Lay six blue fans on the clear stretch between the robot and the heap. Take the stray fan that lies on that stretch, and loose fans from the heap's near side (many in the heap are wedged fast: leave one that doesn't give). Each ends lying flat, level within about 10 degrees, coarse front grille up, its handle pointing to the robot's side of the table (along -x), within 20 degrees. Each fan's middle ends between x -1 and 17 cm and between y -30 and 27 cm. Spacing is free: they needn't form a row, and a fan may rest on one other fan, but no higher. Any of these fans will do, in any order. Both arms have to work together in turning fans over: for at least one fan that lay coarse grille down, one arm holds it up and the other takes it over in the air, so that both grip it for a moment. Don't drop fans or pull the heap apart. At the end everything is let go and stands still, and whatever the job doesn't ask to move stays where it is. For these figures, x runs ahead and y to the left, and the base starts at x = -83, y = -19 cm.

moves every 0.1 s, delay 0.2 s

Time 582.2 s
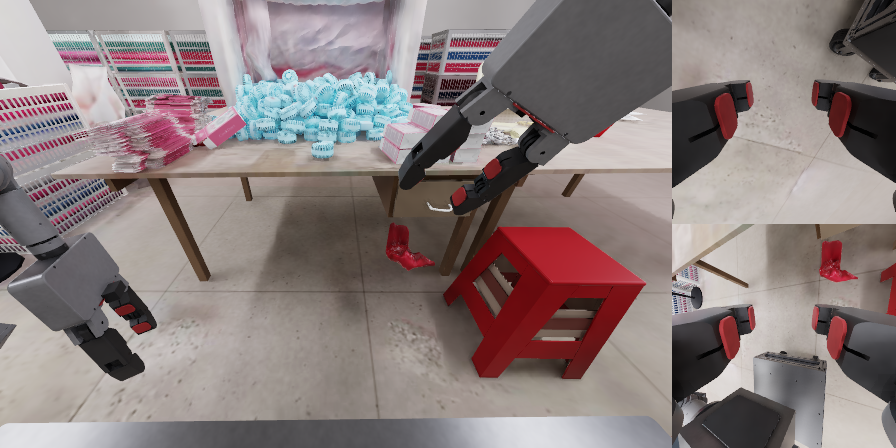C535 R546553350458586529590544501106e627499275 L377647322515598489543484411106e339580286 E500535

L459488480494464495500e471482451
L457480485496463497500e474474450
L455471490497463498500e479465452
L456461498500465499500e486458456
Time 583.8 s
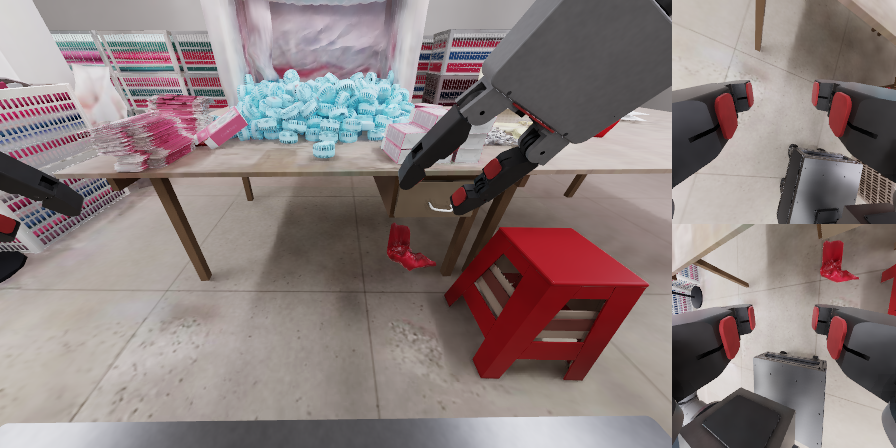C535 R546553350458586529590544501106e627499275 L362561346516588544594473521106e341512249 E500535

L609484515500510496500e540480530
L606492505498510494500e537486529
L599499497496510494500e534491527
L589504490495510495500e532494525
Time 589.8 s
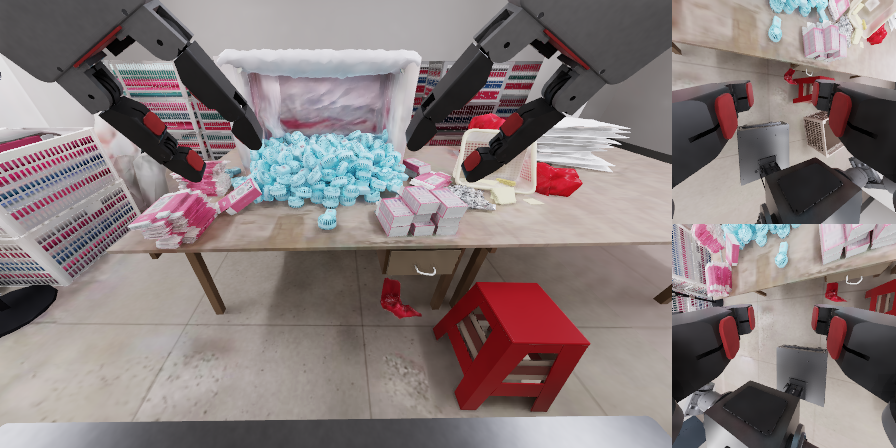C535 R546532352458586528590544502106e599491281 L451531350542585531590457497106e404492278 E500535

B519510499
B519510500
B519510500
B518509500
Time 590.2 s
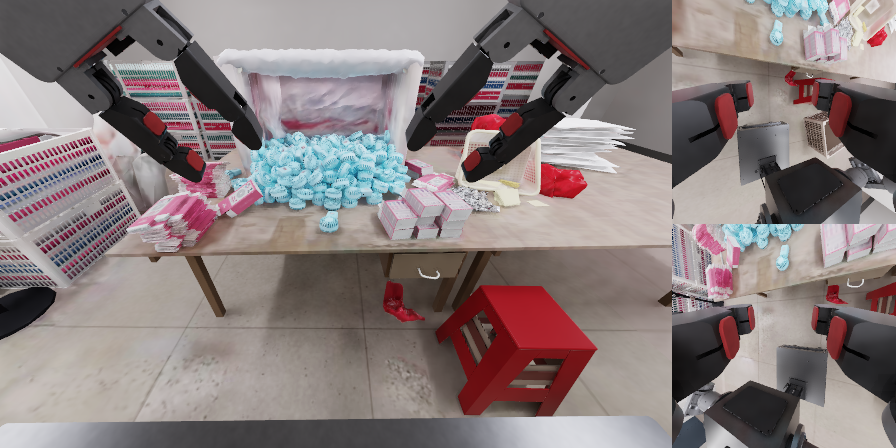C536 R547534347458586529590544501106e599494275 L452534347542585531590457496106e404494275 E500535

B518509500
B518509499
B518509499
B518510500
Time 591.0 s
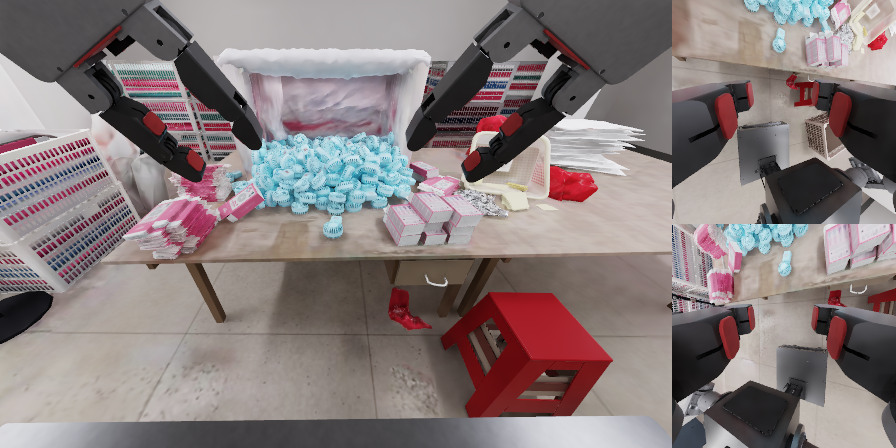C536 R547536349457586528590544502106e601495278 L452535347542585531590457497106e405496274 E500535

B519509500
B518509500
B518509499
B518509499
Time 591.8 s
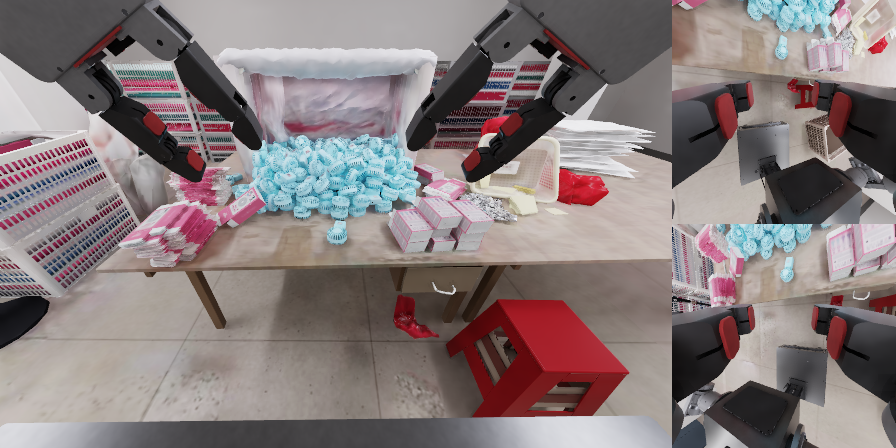C535 R546532348458586529590544500106e598491276 L451531348542585530590457495106e402492276 E500535

B519509499
B519509500
B519509500
B518509499
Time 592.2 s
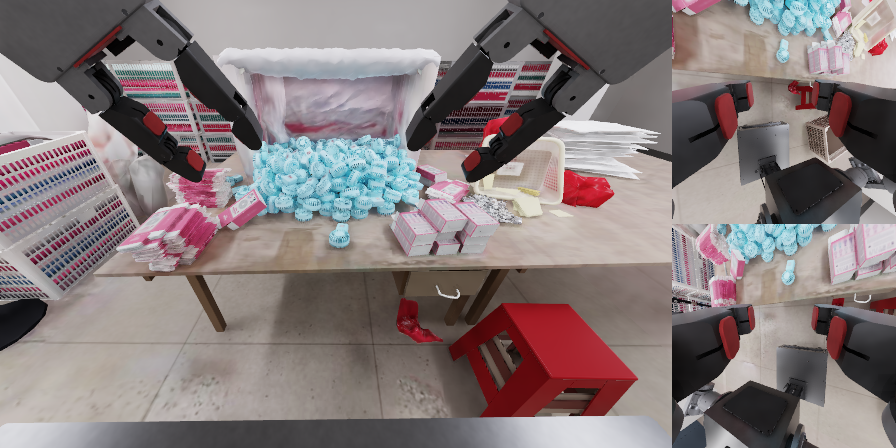C535 R546532352458586529590544501106e598491281 L450531352542585531590457496106e402492280 E500535

B518509499
B518509499
B518509500
B518510500
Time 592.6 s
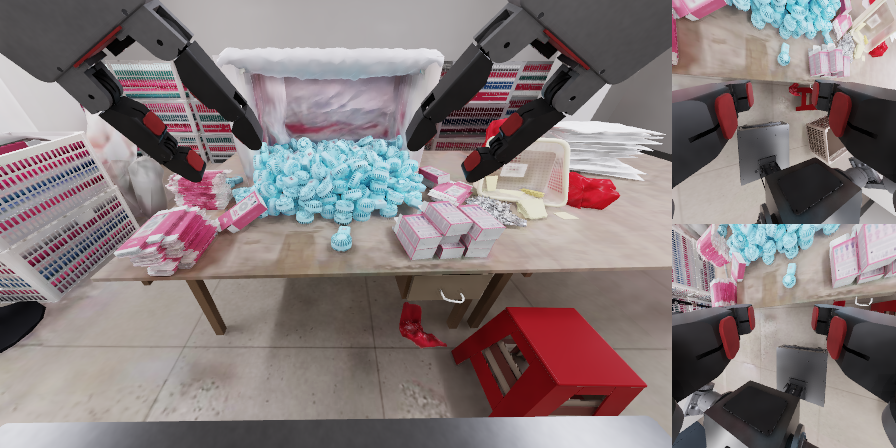C535 R548537352458586528590544502106e601496281 L453536350542585531590457497106e406497278 E500535

B518510499
B518510499
B519509500
B519509500
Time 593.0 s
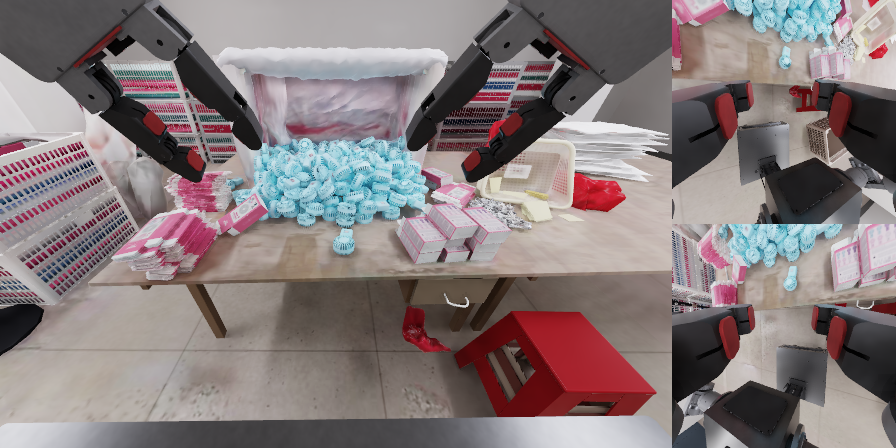C535 R547532348458586529590544501106e600491277 L452531347542585531590457496106e404492275 E500535

B519509499
B518509500
B518509500
B518509499
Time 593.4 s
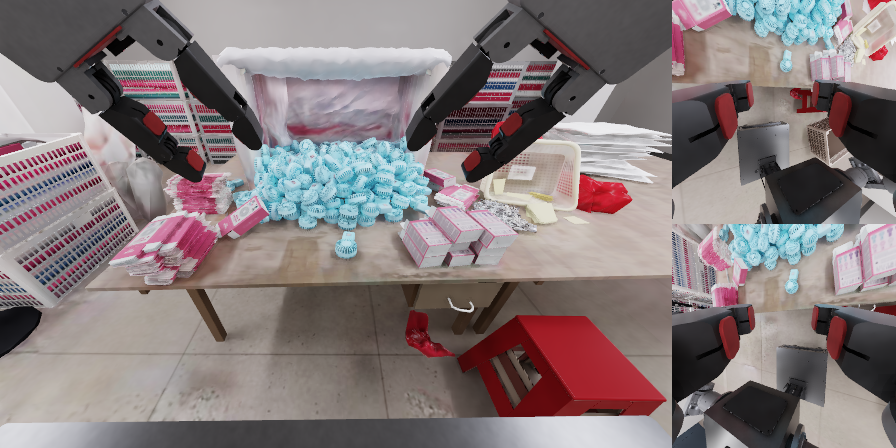C535 R548531348458586529590544501106e600491277 L452531348542585530590457496106e404492277 E500535

B518510499
B518510500
B518510499
B518509499
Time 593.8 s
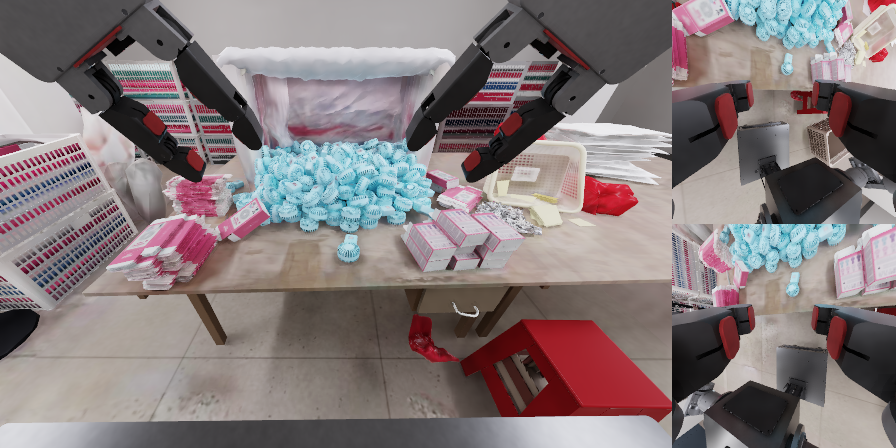C536 R546533347458586529590544500106e598492275 L451532347542585530590457495106e403493275 E500535

B518509500
B519509500
B519509499
B519509499
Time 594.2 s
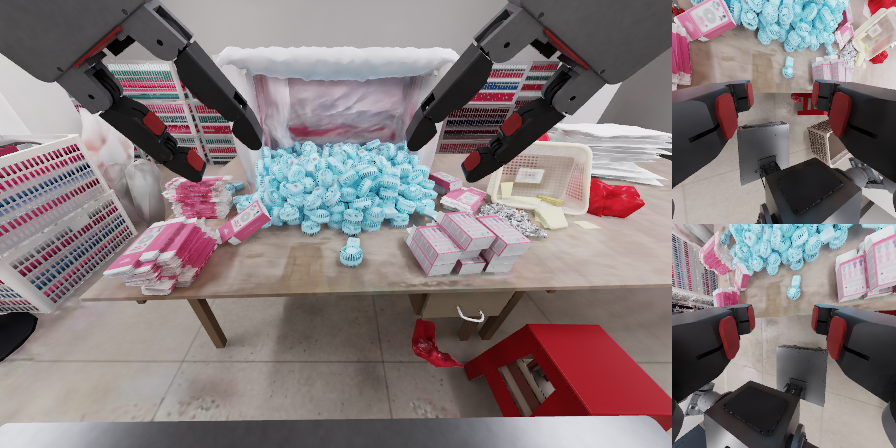C536 R548534348458586529590544500106e599493275 L453533348542585530590457495106e404494277 E500535

B518510500
B518510500
B518510499
B518509499
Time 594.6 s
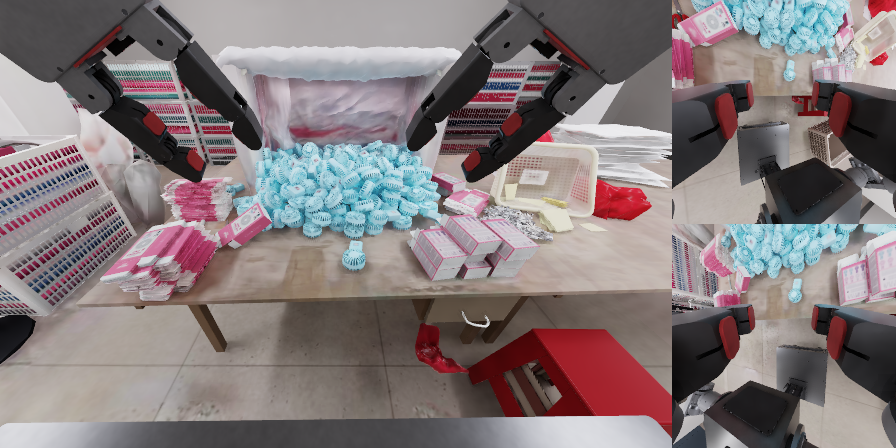C535 R545533347458586529590544501106e597493276 L450532347542585531590457496106e402493275 E500535

B518509500
B518509500
B518509499
B519509499
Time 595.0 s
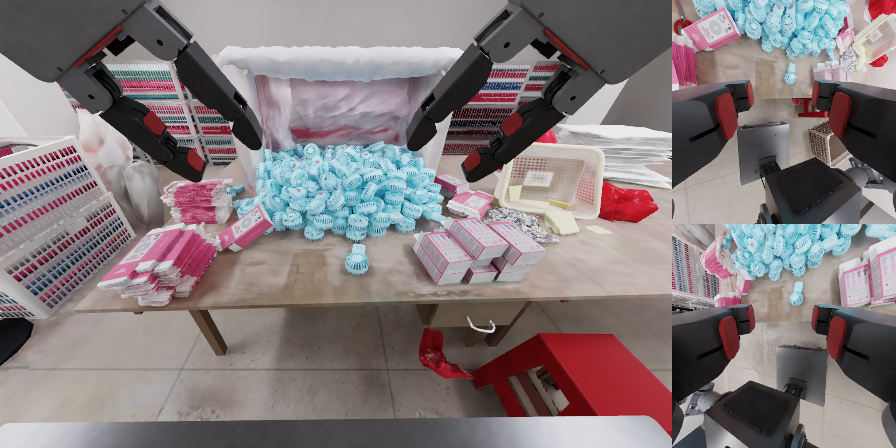C535 R546532348458586529590544501106e599492277 L451532347542585531590457496106e403492275 E500535

B519509499
B519509500
B518510500
B518510499
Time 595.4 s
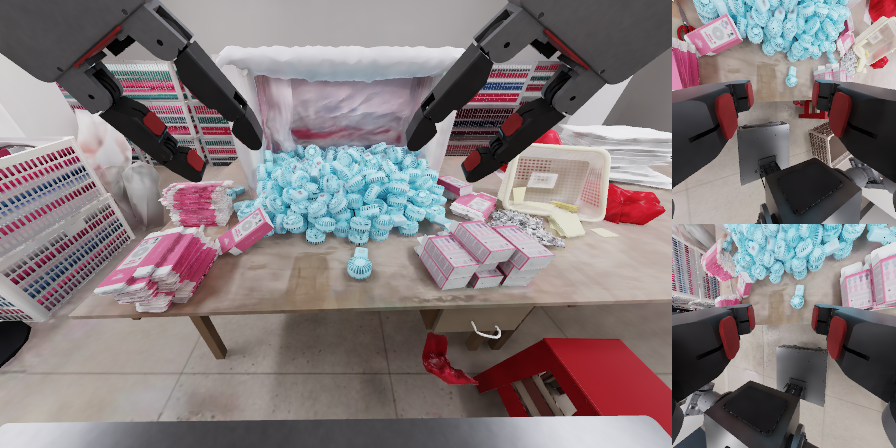C536 R544538346458586529590544501106e596497274 L448537345542585531590457496106e400498273 E500535

B518510500
B518509500
B518509499
B518509499
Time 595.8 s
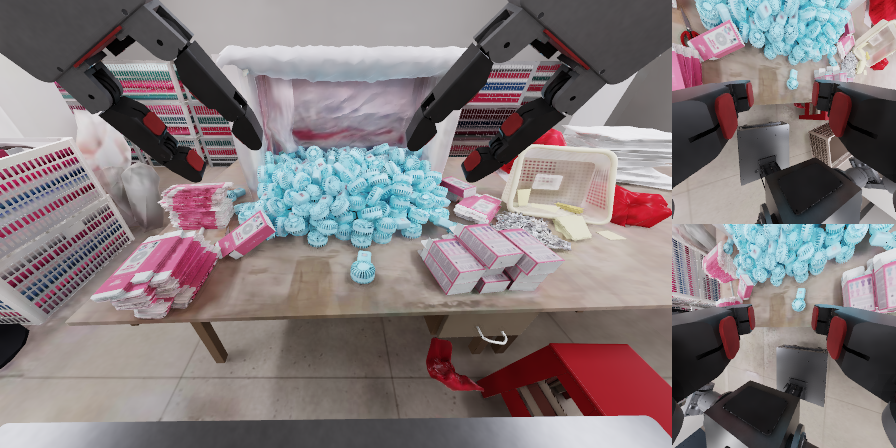C536 R547532349458586529590544501106e600492278 L452532348542585531590457496106e405493276 E500535

B518509500
B519509500
B519509499
B519510499
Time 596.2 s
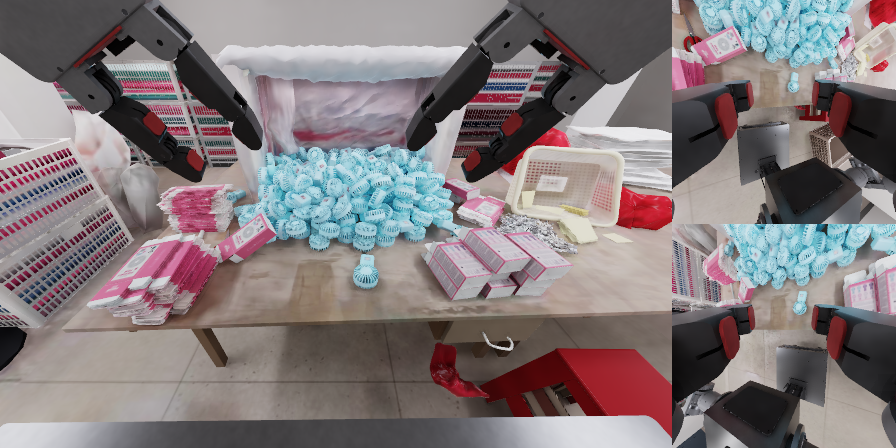C535 R547533348458586529590544501106e599493276 L451532348542585531590457496106e403493276 E500535

B518510500
B518510500
B518509500
B518509499
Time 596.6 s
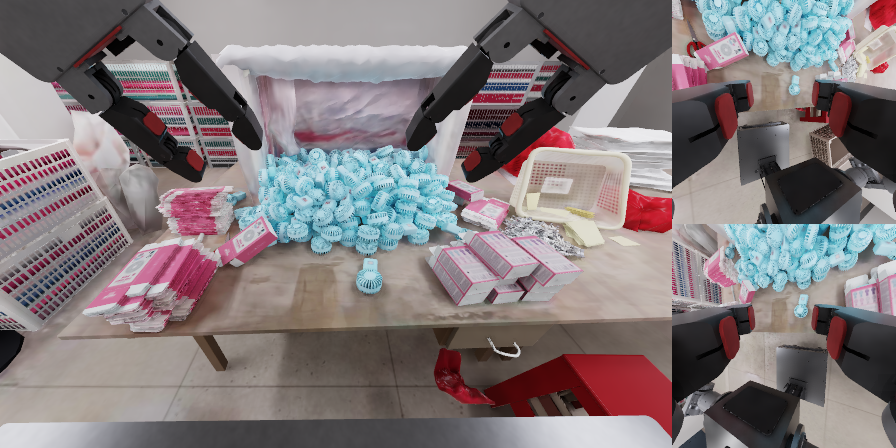C536 R545532348458586529590544500106e597492276 L450532348542585530590457495106e401492277 E500535

B518509499
B518509500
B518509500
B518509499
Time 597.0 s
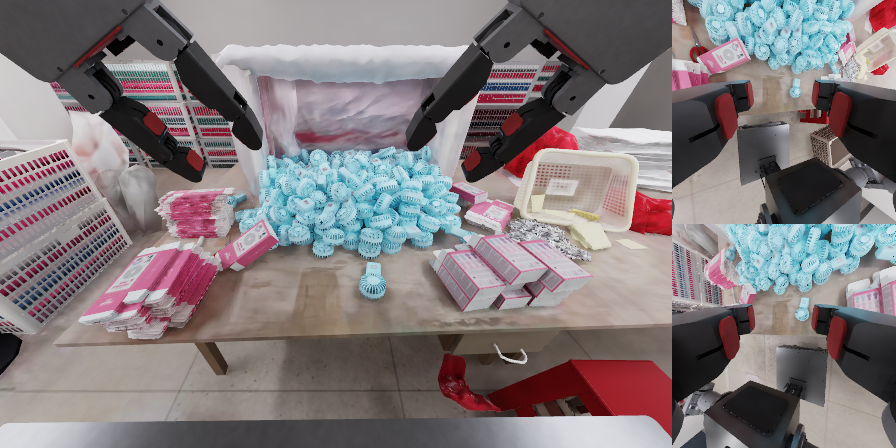C536 R548532350458586529590544501106e600492278 L453532349542585531590457496106e405493278 E500535

B519510499
B519510500
B519510500
B518510499
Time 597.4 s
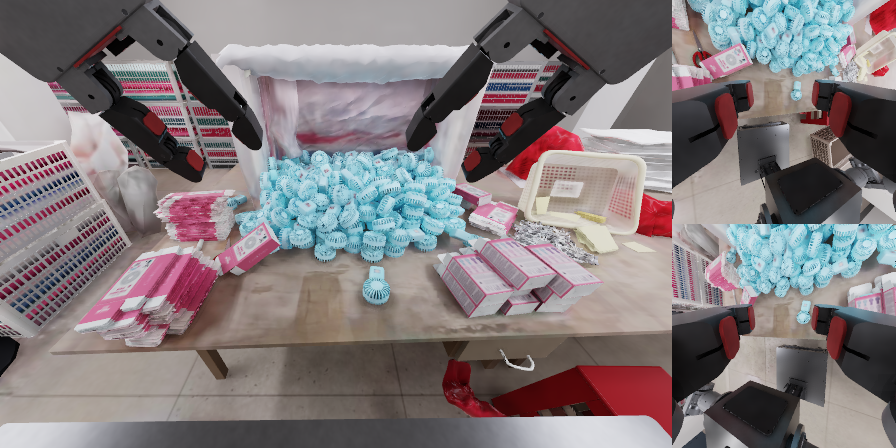C535 R548533348458586529590544501106e600493276 L453533347542585531590457496106e405493275 E500535

B518509499
B518509500
B518509500
B518509499
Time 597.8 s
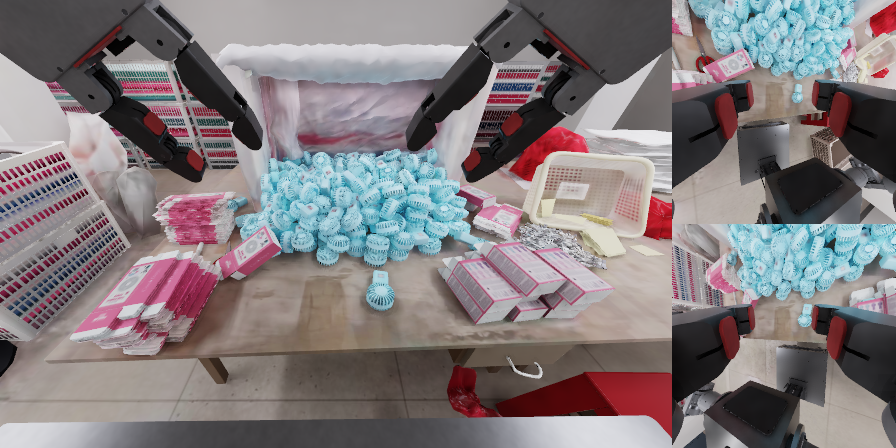C535 R548533346458586529590544501106e600493274 L453533345542585531590457496106e405493273 E500535

B518509499
B518509499
B519509500
B519510500
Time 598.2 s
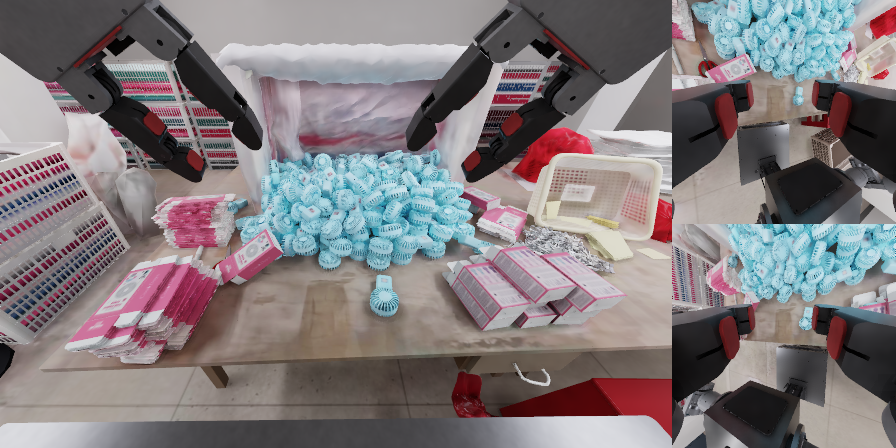C536 R547532348458586529590544500106e599491276 L452531348542585530590457496106e404492276 E500535

B519510499
B518510499
B518509500
B518509500
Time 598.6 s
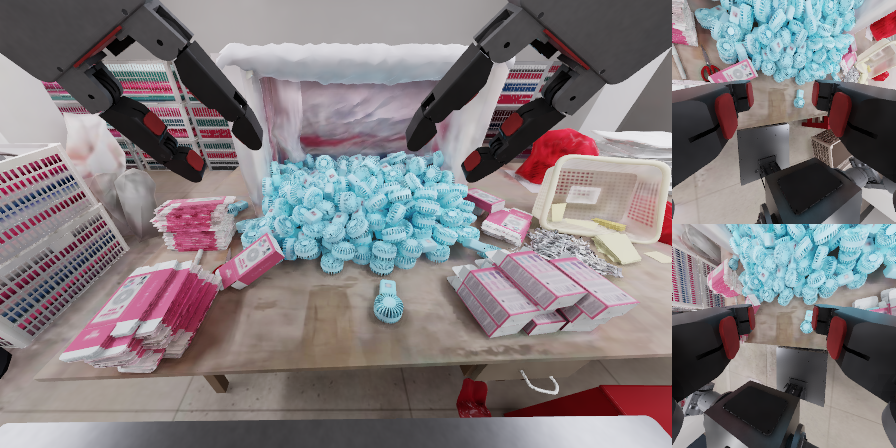C536 R544531348458586529590544501106e597491277 L449531347542585531590457496106e401492275 E500535

B518509499
B518509499
B518509500
B518509500
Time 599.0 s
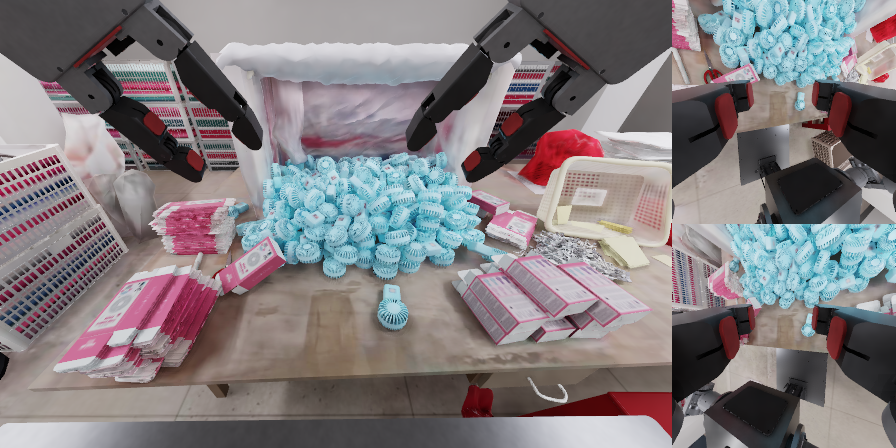C535 R546533350458586529590544501106e599493278 L451532349542585531590457496106e403493277 E500535

B518509499
B519510499
B519510500
B519510500
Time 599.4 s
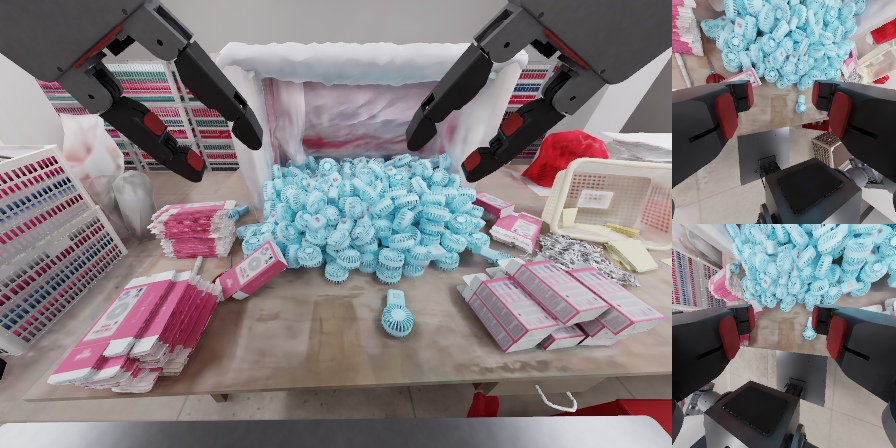C535 R545532348458586528590544502106e598491277 L450531347542585531590457497106e403492274 E500535

B518510499
B518509499
B518509500
B518509500
